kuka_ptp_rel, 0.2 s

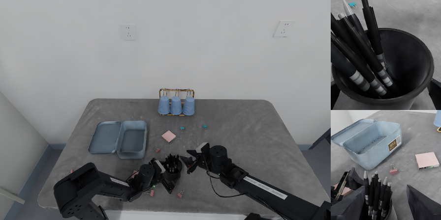R joints 37 65 33 10 -15 8, 270 -51 172, 55 74 -39, 71 -66 -25, 49. L joints -48 89 20 45 3 3, 245 15 59, 56 -71 -42, -79 -62 0, 99. Camera -121 15 854, 71 4 -71, 3 -100 -2

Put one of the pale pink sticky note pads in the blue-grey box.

R: PTP_REL {A1 -6.30, A2 8.58, A3 10.93, A4 -10.30, A5 1.95, A6 1.15}
R: GRIP(49.6)
L: PTP_REL {A1 0.00, A2 -14.13, A3 -3.35, A4 -12.34, A5 -0.92, A6 -1.37}
L: GRIP(98.8)
